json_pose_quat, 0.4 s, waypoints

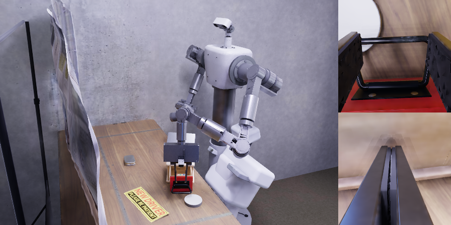R 392 203 48, 40 71 -58, 87 -50 -1, 0. L 497 488 116, 7 17 -98, 93 -38 0, 42. Camera 994 1674 924, -32 -88 -34, -94 35 0
{"right": {"position": [0.392, 0.203, 0.048], "rotation": [0.232, -0.770, -0.444, -0.395], "gripper": 0.000}, "left": {"position": [0.497, 0.488, 0.116], "rotation": [0.052, -0.826, -0.555, -0.079], "gripper": 0.042}}

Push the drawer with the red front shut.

{"right": {"position": [0.393, 0.201, 0.048], "rotation": [0.234, -0.769, -0.444, -0.397]}, "left": {"position": [0.506, 0.512, 0.052], "rotation": [0.056, -0.827, -0.554, -0.083], "gripper": 0.040}}
